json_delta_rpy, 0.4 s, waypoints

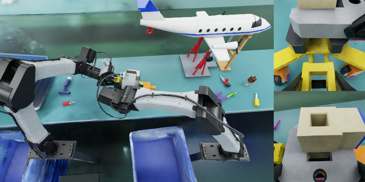R 283 37 129, 86 -8 -51, -10 -99 -1, 82. L 330 114 89, -7 -86 -51, -100 8 0, 32. Camera -85 -3 714, 49 1 -87, 1 -100 -1

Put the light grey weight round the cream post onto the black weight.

{"right": {"position": {"x": 10.9, "y": -1.4, "z": -1.5}, "rotation": {"roll": -0.5, "pitch": 1.0, "yaw": 0.5}, "grip": 0.72}, "left": {"rotation": {"roll": 0.0, "pitch": 0.0, "yaw": 0.1}, "grip": 0.20}}
